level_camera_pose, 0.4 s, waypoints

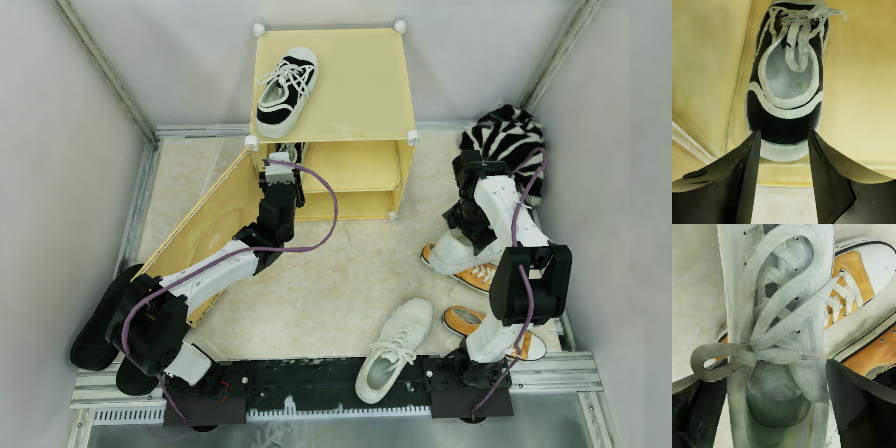R 323 872 420, 35 94 0, 52 -19 -83, 76. L -122 777 535, -5 17 98, 100 -4 6, 34. Camera 996, 0 88 47, 100 0 0
R581718355535594500552481417076 L469694384495517598600496506034

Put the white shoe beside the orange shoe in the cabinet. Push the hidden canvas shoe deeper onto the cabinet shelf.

R578711353539592500552478418035 L469701393498515599600501502034
